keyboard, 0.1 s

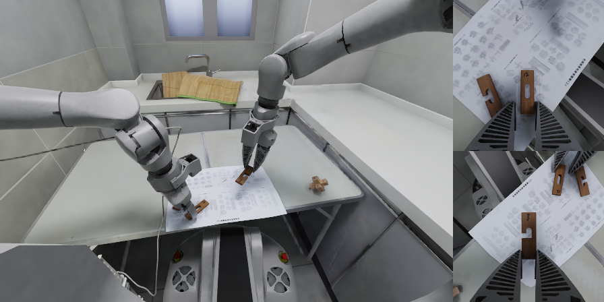R 92 436 501, -10 99 3, -83 -10 55, 26. L -121 528 376, 14 98 16, 74 1 -68, 40. Base. Camera 554, 0 59 81, 100 -1 0

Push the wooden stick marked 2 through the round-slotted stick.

R> x26 L> f3
